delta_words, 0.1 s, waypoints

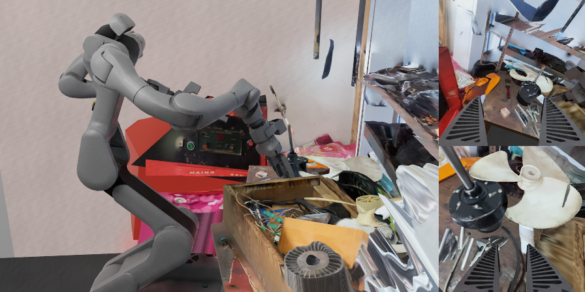R 251 750 1741, 48 87 11, 54 -19 -82, 56. L 25 617 2020, 93 36 -13, 0 -32 -95, 119. Camera 858, 0 34 94, 100 0 0

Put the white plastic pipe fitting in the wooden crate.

R right 26 up 12 near 29 cw 2 tipright 2 open 2 L close 1
